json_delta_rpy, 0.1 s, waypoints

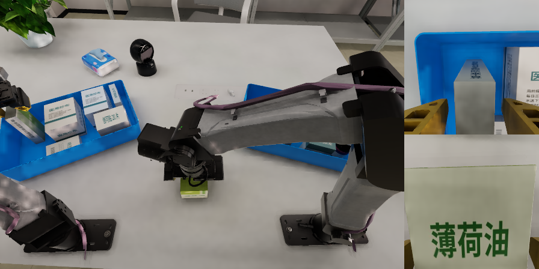R 144 10 44, 24 -2 -97, 0 -100 2, 93. L 310 526 120, 25 12 -96, 43 -90 0, 47. Camera -82 -1 540, 58 -2 -82, -2 -100 1

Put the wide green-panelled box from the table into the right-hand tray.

{"right": {"position": {"x": -0.1, "y": -0.2, "z": -0.3}, "rotation": {"roll": 0.5, "pitch": -0.3, "yaw": -0.4}, "grip": 0.54}, "left": {"position": {"x": -4.1, "y": -2.8, "z": -6.6}, "rotation": {"roll": -0.1, "pitch": 0.6, "yaw": 0.0}, "grip": 0.03}}
